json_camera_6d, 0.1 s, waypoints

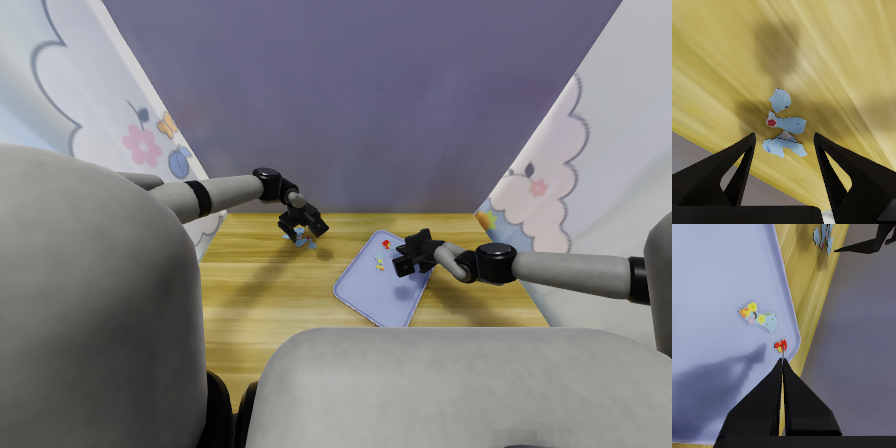R 188 71 620, -48 3 88, -32 -93 -15, 1. L -110 30 692, 1 69 72, -68 53 -50, 71. Base. Camera 560, -1 -69 -72
{"right": {"position": [0.188, 0.071, 0.620], "rotation": [-0.814, 0.355, -0.460, -0.324, -0.934, -0.148], "gripper": 0.001}, "left": {"position": [-0.110, 0.030, 0.692], "rotation": [0.729, 0.488, -0.481, -0.685, 0.530, -0.500], "gripper": 0.071}, "base": [0.000, 0.000, 0.000]}

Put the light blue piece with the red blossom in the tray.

{"right": {"position": [0.191, 0.082, 0.622], "rotation": [-0.788, 0.428, -0.442, -0.398, -0.902, -0.165], "gripper": 0.000}, "left": {"position": [-0.111, 0.030, 0.692], "rotation": [0.729, 0.488, -0.480, -0.684, 0.532, -0.499], "gripper": 0.072}, "base": [0.000, 0.000, 0.000]}
